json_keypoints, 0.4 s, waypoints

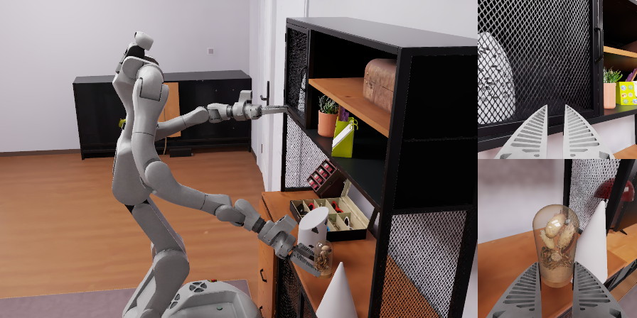R 389 -544 117, 72 -51 -47, -58 -82 0, 62. L 474 126 517, 87 -47 11, -48 -88 1, 28. Base. Camera -206 -1864 1039, 21 91 -34, 97 -23 0
{"right": {"points": [303.1, -483.6, 173.5, 413.1, -510.8, 116.6, 365.7, -578.1, 116.6]}, "left": {"points": [369.3, 183.3, 503.1, 462.5, 105.1, 516.8, 485.6, 147.8, 516.6]}, "base": [0.0, 0.0, 0.000]}

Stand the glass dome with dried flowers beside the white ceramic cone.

{"right": {"points": [305.4, -485.6, 135.2, 402.1, -532.8, 78.1, 376.8, -566.1, 78.1]}, "left": {"points": [369.1, 183.3, 503.2, 461.9, 104.3, 517.1, 486.0, 148.7, 516.8]}, "base": [-0.1, 0.0, 0.000]}
